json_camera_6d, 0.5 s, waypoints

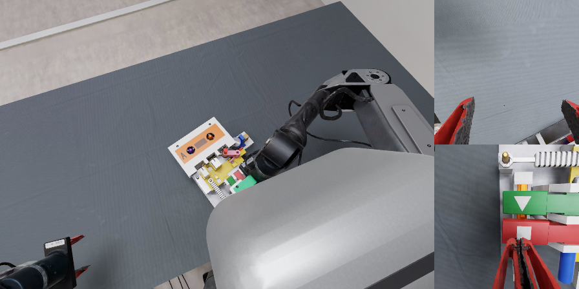R 102 127 643, -16 49 86, -61 -74 30, 0. L -341 273 534, 0 13 99, -23 -97 12, 68. Camera 773, 0 -38 -93
{"right": {"position": [0.102, 0.127, 0.643], "rotation": [-0.778, 0.471, -0.415, -0.606, -0.735, 0.303], "gripper": 0.000}, "left": {"position": [-0.341, 0.273, 0.534], "rotation": [-0.974, 0.226, -0.030, -0.228, -0.966, 0.122], "gripper": 0.068}}

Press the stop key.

{"right": {"position": [0.102, 0.133, 0.656], "rotation": [-0.777, 0.474, -0.415, -0.607, -0.737, 0.295], "gripper": 0.000}, "left": {"position": [-0.341, 0.273, 0.534], "rotation": [-0.971, 0.236, -0.033, -0.238, -0.964, 0.120], "gripper": 0.068}}
